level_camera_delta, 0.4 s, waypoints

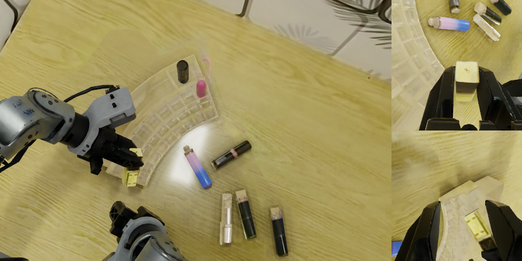R -113 649 -22, -39 86 32, -71 -50 49, 42. L -102 640 67, 68 68 -28, 29 -59 -76, 19. Camera 746, -1 99 17, 100 1 0

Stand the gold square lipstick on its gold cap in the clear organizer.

R504520524466546528498 L519482581549478487487
